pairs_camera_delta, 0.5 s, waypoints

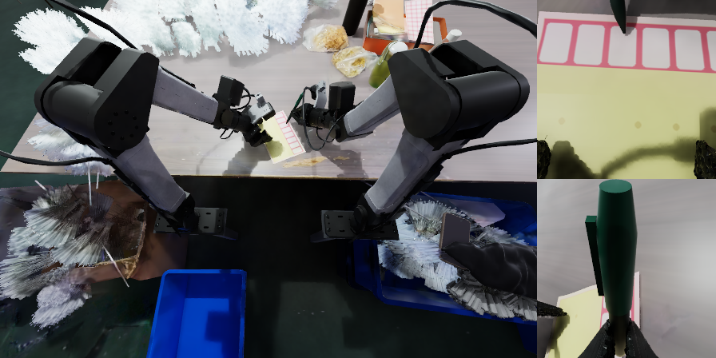R 91 -233 644, -65 -36 66, 73 -7 68, 9. L -14 -176 652, 64 1 77, 41 84 -35, 84. Camera 555, -3 -37 -93

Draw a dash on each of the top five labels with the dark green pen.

R: position x=-18 y=-4 z=-14 rotation rx=+3.8 ry=-3.7 rz=-2.8 grip=-9 | L: position x=-7 y=+26 z=+14 rotation rx=-4.3 ry=-2.1 rz=+0.6 grip=+1
